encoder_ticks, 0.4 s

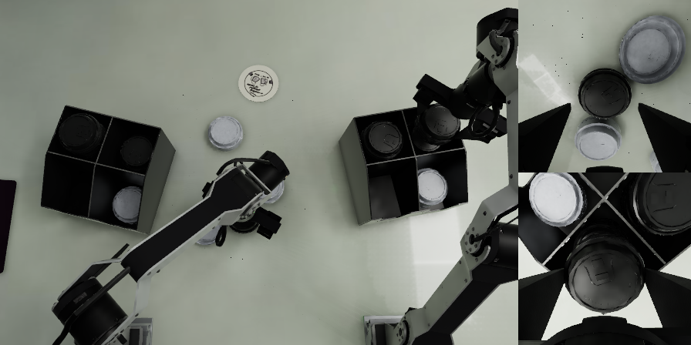R joints -10 124 121 -87 0 26, 409 -362 176, -1 0 -100, 59 81 0, 80. L joints -46 116 80 -55 -1 -16, 255 26 52, 0 0 -100, 51 86 0, 87. Camera 151 -2 856, 23 -1 -97, -2 -100 1
1933,3461,3428,1056,2042,2340,80,1527,3362,2961,1424,2040,1871,87

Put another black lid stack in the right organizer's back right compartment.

1932,3446,3327,1144,2042,2340,69,1528,3390,2924,1489,2040,1872,88
